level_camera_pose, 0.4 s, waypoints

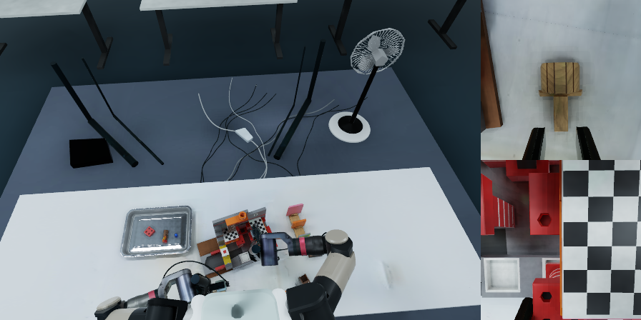R 71 1341 408, -8 97 24, 94 0 34, 40. L -159 1372 235, 26 96 7, 25 0 -97, 26. Camera 1426, -1 82 57, 100 2 0
R518835352492597524594500534040 L460843309526596507525500403026

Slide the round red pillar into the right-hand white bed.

R517835353492597524594500533000 L460843309526596507525500403027
